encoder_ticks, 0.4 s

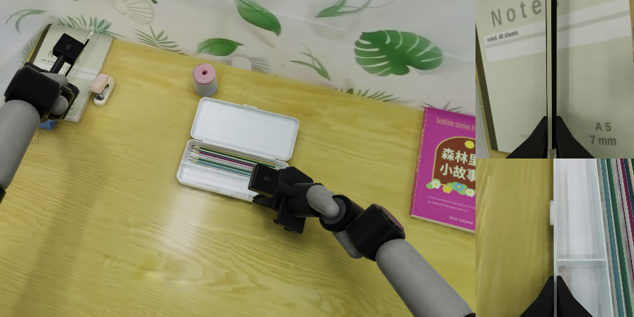R joints -26 44 -51 -97 11 12 -45, 425 -31 25, 5 71 -71, 100 -6 0, 2. L joints -28 29 -16 -69 5 59 -10, 561 414 37, 40 32 -86, -18 -89 -42, 6. Camera 209 -34 804, 35 7 -94, 20 -98 0
1756,2551,1473,942,2174,2185,1538,2,1734,2376,1869,1260,2101,2719,1937,6

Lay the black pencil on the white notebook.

1756,2551,1473,942,2174,2185,1538,0,1735,2363,1872,1288,2089,2690,1928,2
